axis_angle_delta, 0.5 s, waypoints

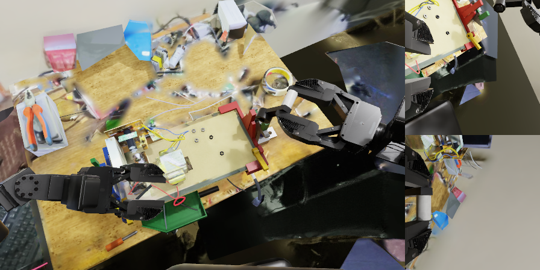R 412 -200 318, 67 73 -16, 74 -64 18, 47. L 312 81 221, -6 -80 -60, -94 25 -24, 35. Camera 157 24 823, 40 -9 -91, -21 -98 0

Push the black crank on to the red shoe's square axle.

right position: 1.4 -5.5 -2.0; rotation: -0.16 0.67 -0.73 14.2; gripper: 0.1
left position: -3.7 7.0 -3.9; rotation: 0.04 0.39 0.92 9.1; gripper: 3.6
